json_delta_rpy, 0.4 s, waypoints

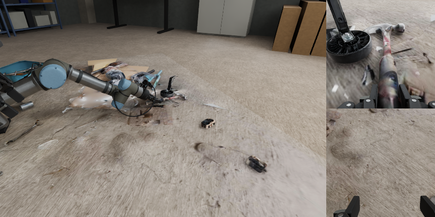R 378 -366 424, 48 0 -88, 3 -100 2, 88. L 1000 236 27, 81 12 -58, 15 -99 0, 35. Camera 561 -932 688, 33 80 -50, 93 -38 0

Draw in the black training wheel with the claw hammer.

{"left": {"position": {"x": -27.1, "y": 1.9, "z": 1.8}, "rotation": {"roll": 0.0, "pitch": 0.0, "yaw": 8.6}, "grip": 0.00}}
